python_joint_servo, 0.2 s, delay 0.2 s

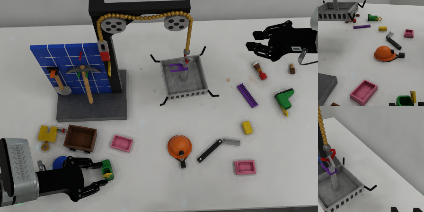R joints 40 89 76 43 -75 55 -79, 505 -172 169, 45 62 -64, 81 -58 0, 24. L joints -38 -106 99 -24 59 87 -22, 275 173 41, 22 -80 -55, -96 -27 1, 33. Camera 102 53 794, 39 -2 -92, -6 -100 0
right.servo_j([0.702, 1.557, 1.322, 0.756, -1.317, 0.951, -1.370])
right.gripper.move(0.024)
left.servo_j([-0.668, -1.852, 1.732, -0.422, 1.023, 1.512, -0.384])
left.gripper.move(0.033)

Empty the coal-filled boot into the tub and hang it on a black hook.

right.gripper.move(0.025)
left.servo_j([-0.662, -1.875, 1.731, -0.388, 1.014, 1.478, -0.400])
left.gripper.move(0.034)
